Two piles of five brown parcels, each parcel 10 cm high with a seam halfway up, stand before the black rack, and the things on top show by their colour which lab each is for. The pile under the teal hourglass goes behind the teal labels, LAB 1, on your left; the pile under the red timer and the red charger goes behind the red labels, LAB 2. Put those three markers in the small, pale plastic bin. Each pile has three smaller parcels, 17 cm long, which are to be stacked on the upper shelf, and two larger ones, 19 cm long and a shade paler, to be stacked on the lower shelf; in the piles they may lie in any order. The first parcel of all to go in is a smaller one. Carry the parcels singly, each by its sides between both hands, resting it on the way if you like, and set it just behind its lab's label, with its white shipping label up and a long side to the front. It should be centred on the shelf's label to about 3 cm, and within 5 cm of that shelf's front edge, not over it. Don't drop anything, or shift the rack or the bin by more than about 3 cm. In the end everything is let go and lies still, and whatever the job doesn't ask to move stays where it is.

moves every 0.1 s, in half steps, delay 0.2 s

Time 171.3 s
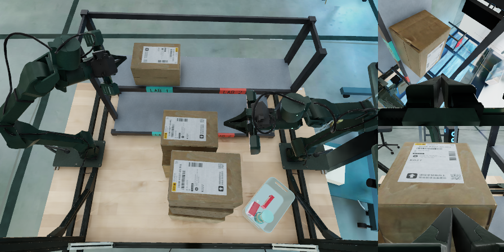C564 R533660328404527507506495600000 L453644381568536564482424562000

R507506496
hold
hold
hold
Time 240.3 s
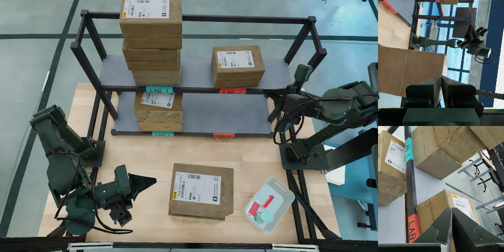C564 R556639345421530554517426565000 L482658288593519531515402514000

R443560334464480514500
R461564333464480511500
R482560342464482511500
R498558357470484508500
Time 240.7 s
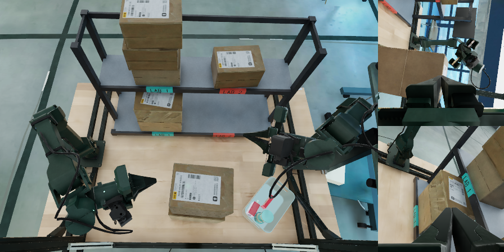C564 R541653309411532532513449585000 L482658288593519531515402514000

R508550380474486504500
R511538410480490502500
R509524447489494502500
R505510479
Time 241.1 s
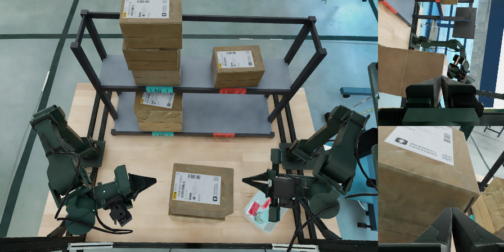C564 R542663284407533517506466594000 L482658288593519531515402514000

hold
hold
hold
hold
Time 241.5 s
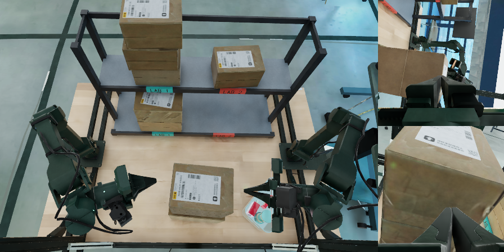C564 R543665281407532516505468595000 L482658288593519531515402514000

R494500500 L507510496
R485502498 L516518494
R482504498497502500500 L520522493
R483506496 L519522491
R483506496 L519522488
R482506495499502501500 L519522488
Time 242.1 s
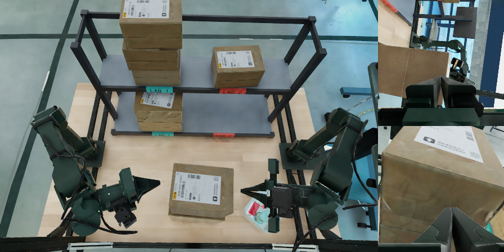C564 R540665281407532516506469595000 L485662286593519531515402514000

R488504495 L513516494
R486504499 L518512500
R484502501 L524510500
R487504501 L521508500
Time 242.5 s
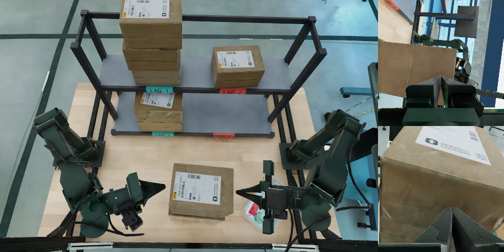C564 R537666281407532517507470595000 L488665285593519531515402514000

R484504501 L517504498
R482504500 L517504495
R487488504 L513488496
R494478502 L507478499
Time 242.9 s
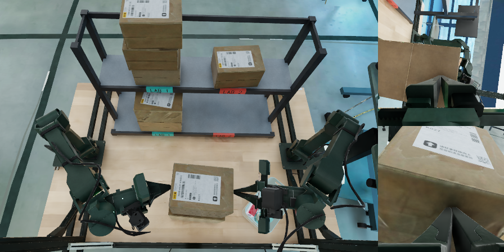C564 R534667281407532516506470595000 L492667285593519532515402513000

R505458539500506500500 L515458535497498497500
R516446569501510501500 L525446567498496494500
R520440589501512501500 L531440585499494493500
R520442589501512501500 L529440584499494493500
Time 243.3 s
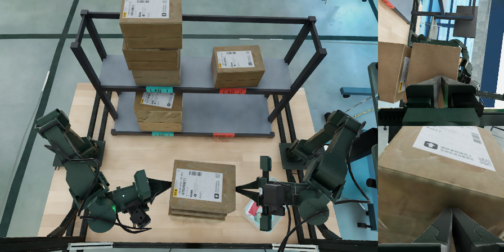C564 R535661284407533517506469595000 L494661288593518532514402513000

R521444586500512500500 L529442581500494494500
R521444583500510500500 L530442578499494493500
R518444583500510500500 L531442577499496493500
R515444580503510500500 L530440575499496493500
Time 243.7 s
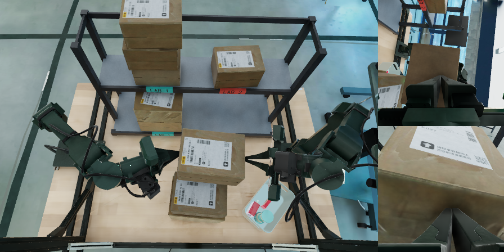C564 R541646304408532524515470594000 L499646309591512539507401514000

R514446576501510499500 L531442574500496494500
R514448576501510499500 L533442573500496494500
R514448573501508499500 L531448568500498494500
R514450570501506499500 L532456563502498496500
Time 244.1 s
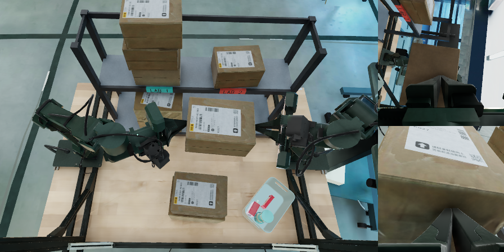C564 R546633322410530531522471593000 L504633325590508543501401515000

R505476539 L521478532
R497498508 L509496508
R493506493 L507506493
R490506495 L507506496
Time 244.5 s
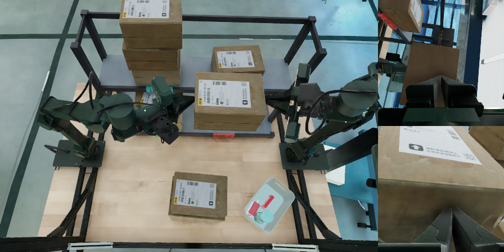C564 R550626331411530534525470592000 L507627333589505544499401515000

R490504495 L506506495
R492506494 L506506495
R492506494 L506506495
R490506495 L507506496
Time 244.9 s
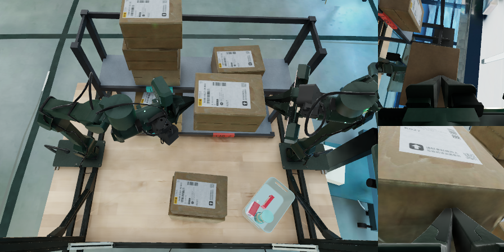C564 R550626331411530534525470592000 L507627333589505544499401515000

R492506494 L507506496
R490506495 L507506496
R494508505 L511508506
R499510517499502499500 L513510518500500500500
R500512524 L516510521
R500512524500502497500 L517514522499498501500
R502510523 L516512521
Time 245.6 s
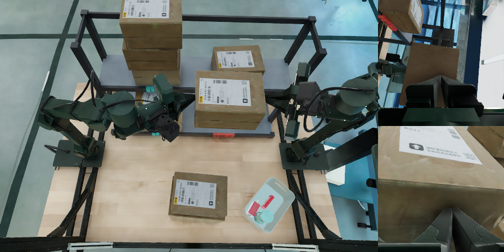C564 R551627335411530535526471592000 L508627337589505545498401515000

R502512523502502496500 L516512521500498500500
R502510523 L516510524
R499508520 L513510518
R499510520500500497500 L513510518500500500500
